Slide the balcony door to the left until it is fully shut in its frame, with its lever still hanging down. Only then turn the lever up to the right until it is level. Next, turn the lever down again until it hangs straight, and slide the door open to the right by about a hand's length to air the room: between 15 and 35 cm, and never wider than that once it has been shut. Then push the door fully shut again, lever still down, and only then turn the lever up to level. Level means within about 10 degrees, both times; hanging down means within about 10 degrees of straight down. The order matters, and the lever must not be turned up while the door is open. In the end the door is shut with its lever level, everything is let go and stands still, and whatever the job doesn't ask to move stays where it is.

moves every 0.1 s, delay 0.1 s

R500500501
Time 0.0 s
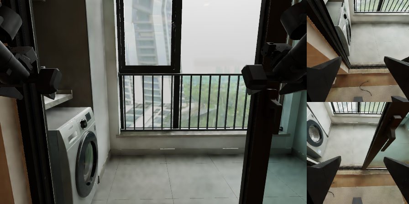C512 R579521376499565576600500501087 L417523372499567574600500501087

R502501505501500500500
R504503511503501501500
R505503516505501501500
R508506520506501502500
R511506523507501502500
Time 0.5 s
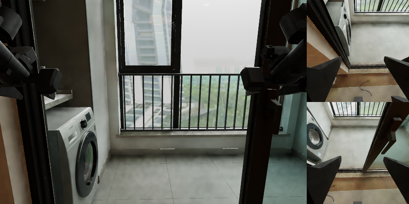C512 R581523383499559581600503499086 L417523372499567574600500501087

R513507525508502502500
R514508525510502501500
R517509525510502501500
R519510524511501501500
R521510522511501501500
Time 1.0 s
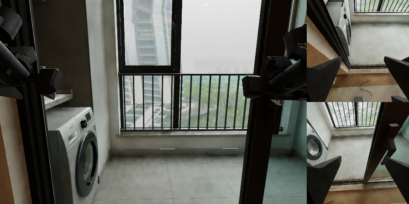C512 R589528395500545589600506497086 L417523372499567574600500501087

R522510519512501501500
R523509516512502500500
R523509512512502499500
R523509509512501499500
R522508505511501498500
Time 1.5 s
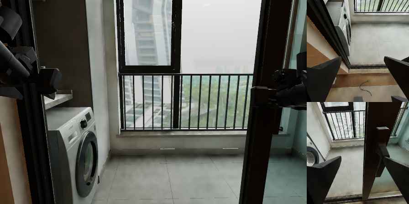C512 R600533402502527596600507496086 L417523372499567574600500501087

R521507502511501498500
R519507499510501497500
R517507496509501497500
R515505494508501497500
R512505494507501497500
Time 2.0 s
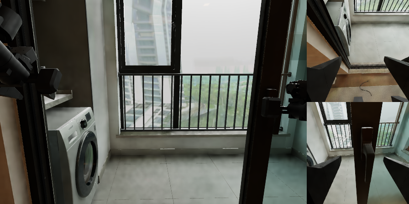C512 R609537401505511599600504495086 L417523372499567574600500501087

R510502494507501498500
R508502494505501498500
R506502495504500498500
R503501497
hold
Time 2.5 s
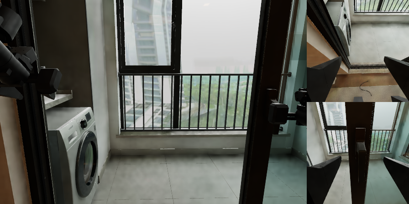C512 R613538398506503600600502494086 L417523372499567574600500501087

hold
hold
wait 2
R501499506500500500460
R501499512500500500460
R501499515500500500470
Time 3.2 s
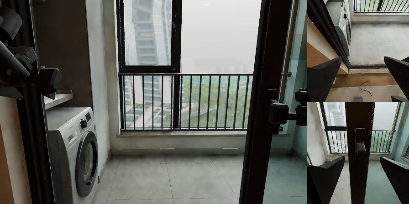C512 R613537401505502600600502495041 L417523372499567574600500501087

R501500515500500500492
R502500515500500500510
R502499515
R502500515
R501501509
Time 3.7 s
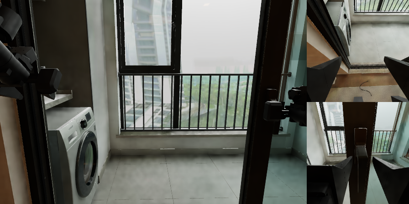C512 R613537408505503600600501495041 L417523372499567574600500501087

R501500507500501500491
R501500508500501500491
R501501507500500500490
R501501502
hold
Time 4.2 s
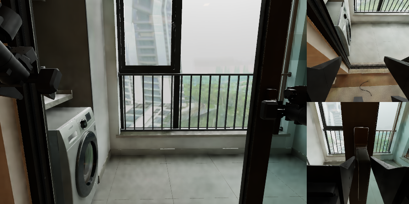C512 R613538411505503600600501495023 L417523372499567574600500501087

hold
hold
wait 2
R500500500500500500494
R500500500500500500494
R499500500
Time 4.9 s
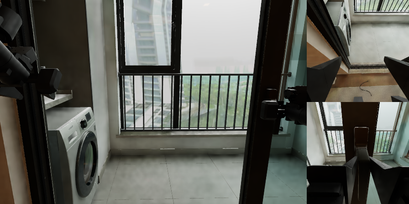C512 R613538411505503600600501495022 L417523372499567574600500501087

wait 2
R500501501499500500495
R499500500500500500505
R497499500
R495501500
R493500500
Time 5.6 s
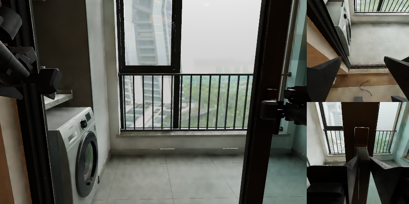C512 R613538411506502600600501494021 L417523372499567574600500501087

R490501500499498500500
R487500500
R484500500
R481501500500497501500
R479501500500496501500
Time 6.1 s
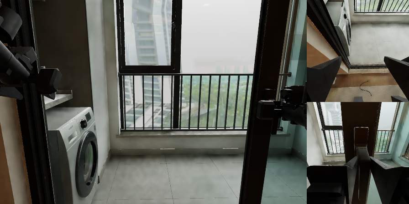C512 R609538411507503600600501493021 L417523372499567574600500501087

R478500500500496500500
R479500500500496500500
R479500500500496500500
R480499500500497500500
R481499501
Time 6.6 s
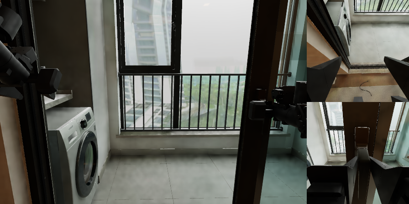C512 R601538411503503600600501497020 L417523372499567574600500501087

R482500501500497500500
R487499501
R488499500
R486498500500499500500
R484499500
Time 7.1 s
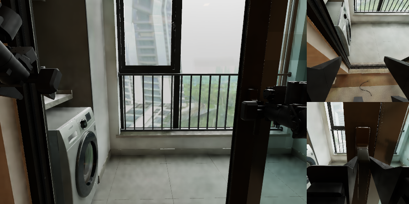C512 R593538411500503600600501500020 L417523372499567574600500501087

R484499501500498500500
R482500500
R481500500500497500500
R480500500500496500500
R480500500500496500500
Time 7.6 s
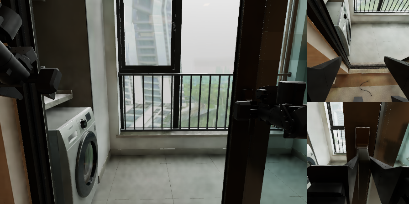C512 R588538410500503600600501500020 L417523372499567574600500501087

R484499500500497500500
R483499501500497500500
R482499500500497500500
R481498500501497500500
R482499501
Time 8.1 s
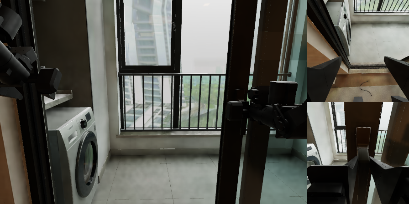C512 R580538410496503600600500504020 L417523372499567574600500501087

R482499500500497500500
R481499500500497500500
R482498500500497500500
R481499500
R486499501
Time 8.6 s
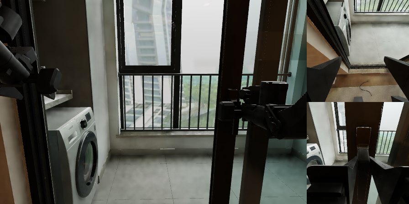C512 R572538410493503600600500507020 L417523372499567574600500501087

R485499500500497500500
R484499500500497500500
R484499500
R483499500500498500500
R482499500500497500500
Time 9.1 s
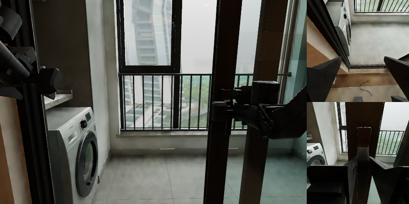C512 R566538410492503600600500508020 L417523372499567574600500501087

R481499500500497500500
R481498500500497500500
R480499500500496500500
R484498501501497501500
R485498501501497501500
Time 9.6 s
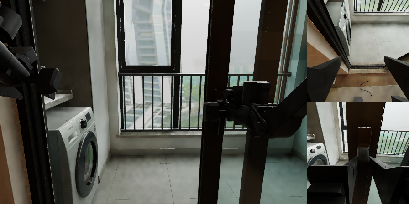C512 R559538410489503599599500511020 L417523372499567574600500501087

R483499500
R483499500500498500500
R483499500
R483499500500497500500
R483499500500497500500
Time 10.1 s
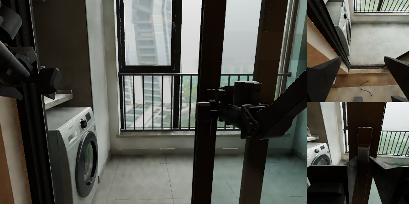C512 R551538410486503599599500514021 L417523372499567574600500501087

R482498500
R481498500500497500500
R485499500
R485499500
R484500500500498500500
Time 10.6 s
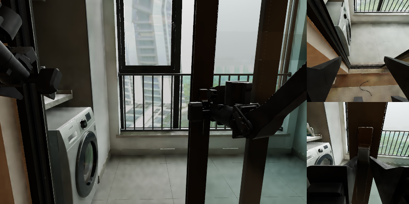C512 R544538409483503599599500517021 L417523372499567574600500501087

R483498500501498500500
R482498500501497500500
R483499500
R482499500500497500500
R482499500500497501500
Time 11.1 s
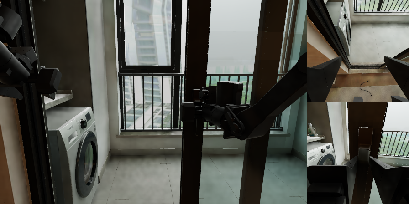C512 R538538409482503598598500518021 L417523372499567574600500501087

R482499501
R485499500500497500500
R486498500 L504501503501501500500
R485499500 L508502506503501500500
R485499500500498500500 L510503507503501499500
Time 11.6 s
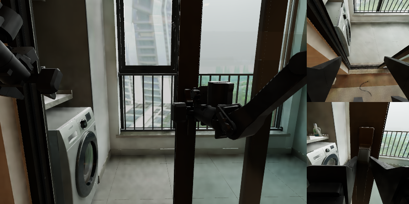C512 R530538409478503598598500522022 L419524374501565576600500499087

R484499500 L510504508503501499500
R483499500 L510503508503502499500
R482499500500498500500 L511504508503502500500
R482498500500497500500 L510503508503501500500
R481499500500496500500 L510504507503501499500
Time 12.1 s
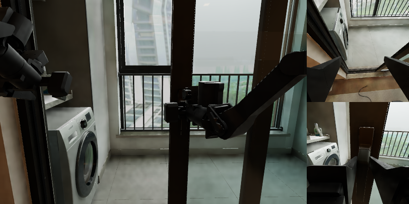C512 R523538409477503597597499523022 L425525378503561579600499496087

R486500500 L507503505
R486499500 L508503505503501500500
R485500500500498500500 L511503506504502500500
R484499500 L513503507504502499500
R484499500500498500500 L513502506504502499500
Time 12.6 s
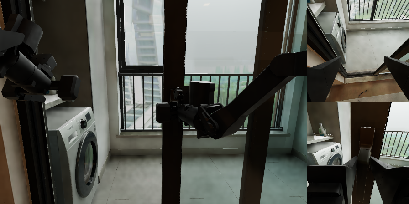C512 R517538409474503597597500526023 L429527380506557582600499494087

R483500500500497500500 L513504506503502499500
R483499500 L514504506503502499500
R482499500500497500500 L513504507503501499500
R482500500500497500500 L513503506504501499500
R486500499 L509503505503501500500
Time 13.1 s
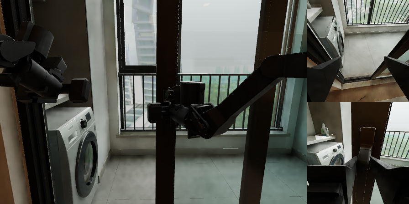C512 R509538409472503596596499528023 L436528384509552585600498491087

R488500500 L508503504502501500500
R488501500500498500490 L508503503502501500500
R489500500 L509503503503501499500
R489500500500498500490 L509502503503501499500
R490501500500498500504 L509502502
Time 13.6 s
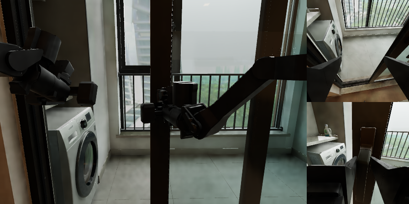C512 R504538408470502595595500530023 L440529385511547587599498489087

R490500500 L507503502501501500500
R491500500 L506503502502501500500
R491500500499498500490 L506501502
R492500500 L506502502501501500500
R493500500 L505501501
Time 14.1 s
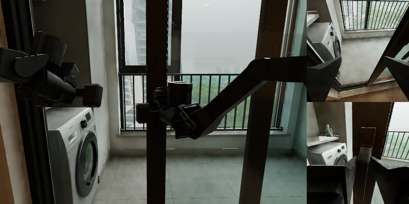C512 R501538408469503595595500531024 L444530386512545588599498487087

R494500500500498500504 L504501501501501499500
R494501500500498500490 L504501501
R494501500500499500493 L504502502501501500500
R493501500500499500493 L504501501502500500500
R493501500500499500493 L505502501
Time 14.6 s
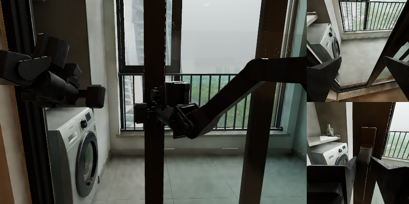C512 R499538408468502595595500532024 L446531387513543589599498486087

R493500500 L504501501501500499500
R493500500 L504502502501501500500
R494501500500498499490 L504501501
R495501500 L504502501501501500500
R496500501 L503501501
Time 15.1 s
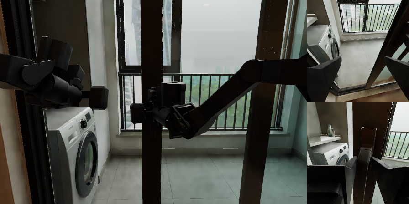C512 R496538408467502594594500533024 L448531388514541590599498485087

R497501500499499500527 L501501501
R498501500499499500527
R497501499500499500520
hold
hold
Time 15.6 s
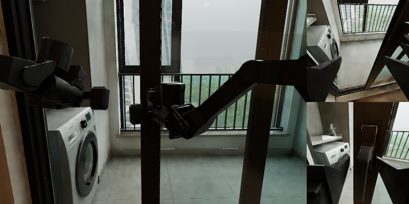C512 R495538408466503594594500534050 L448531388514541590599498485087

hold
hold
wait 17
R503499496500500500537 L506501501502501500500
R506500491500500500537 L512502502504501499500
R508500488500500500523 L515503503504501499500
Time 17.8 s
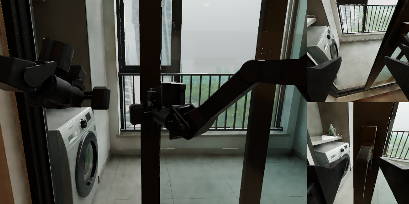C512 R496538407466503594594500534085 L450532388516538591599498484087

R506500489 L513502503503501499500
R507499491 L512502502503502500500
R510500491 L514503502504502500500
R510499490500501500500 L514504503504502500500
R509499492 L513503502503502499500
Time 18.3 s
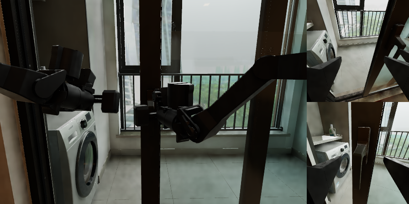C512 R501538401466503594594500534086 L458533390519532593598498480087

R510499493 L512501502503501499500
R513500493 L512502502503501499500
R514500493 L513503502503501500500
R513499493 L512503502503502500500
R508499496 L508502501
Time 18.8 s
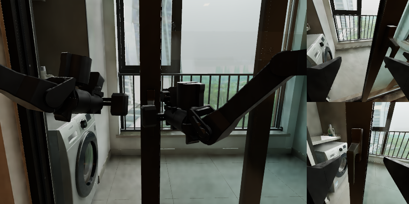C512 R506537398467503594594500533086 L464533391521527594598499478086

R508499497 L508502501502501500500
R512499496500501500500 L511502501503501500500
R514499495 L514502502504501499500
R513499495 L513503502504501499500
R513499496 L513504502503502500500
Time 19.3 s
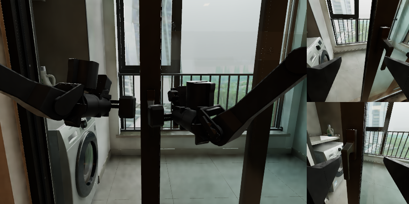C512 R512536396468503595595500532086 L469534392524521595597499476086

R513499496 L513502502503502500500
R514499496 L514501502504502500500
R513499497500501500500 L514502502504502499500
R513499497 L513502502503501499500
R514499497 L513502503503501500500
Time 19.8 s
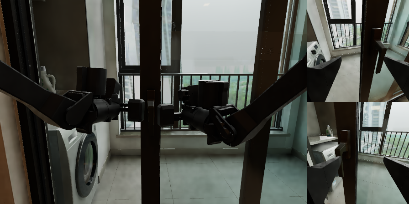C512 R519535394469502595595500531086 L476535393527515595596500472086

R515499498 L514501503504501500500
R512500498 L513501502504502499500
R512499498 L512501503504502499500
R514500498500501500500 L513501504503502500500
R514500498 L514501504504502500500
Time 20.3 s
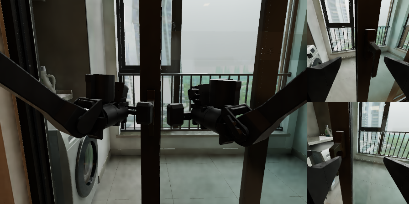C512 R526535393469502595595500531086 L483536395530509595595501470086

R513500499 L513501503503501499500
R512499499 L512501504502501499500
R512500499 L513501505
R513500499 L513501506501501500500
R512500499500501499500 L512501506
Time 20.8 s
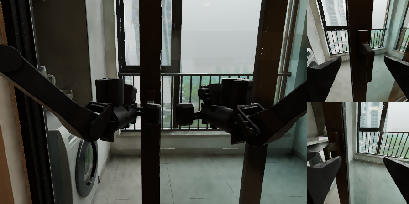C512 R533534393470502595595500530086 L490537398532505594595501468086

R509501499 L510501507
R508500500 L508501507
R507500500 L506500507
R506499500 L505501506
R505500500 L505501506
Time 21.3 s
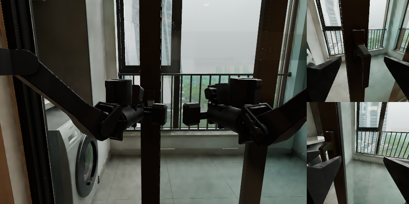C512 R536534393471502596596500529086 L493537401532505594595501468086

R504501499 L504501506
R503500499 L504500504
R504500500 L503500503501500500470
R504500500 L501500504501500500470
R504500500 L501500505500500500484
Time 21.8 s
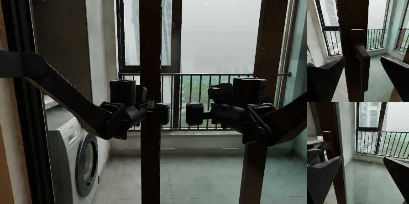C512 R539534393471502596596500529086 L495537403532504595595502468050

R503501500 L502500504500500500506
R503500500500501500500 L502500504
R503499500 L501501505
R504499500 L502500504
R504500500 L501500505
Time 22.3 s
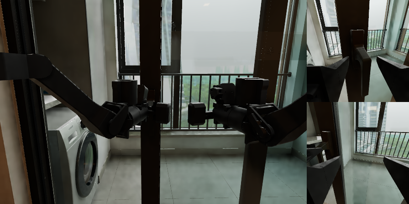C512 R540534393472502596596500528086 L496537405532504595595502468056

R504500500 L501501505
R503501500 L501501504
R504500500 L501501504
R504500500 L501500504
L500500503
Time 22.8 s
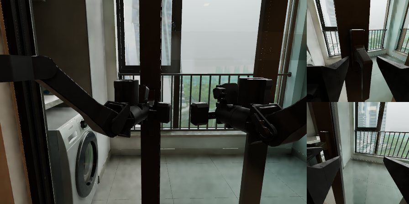C512 R542534393472502596596500528086 L496537407532504595595502468056

hold
hold
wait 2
L502501499500500500486
L503501499500500500486
L502501500499500501486
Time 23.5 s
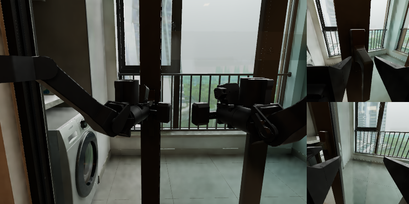C512 R542534393472502596596500528086 L497537407532505595595502468036

L501500500500500500495
L499500500500500500495
hold
hold
hold
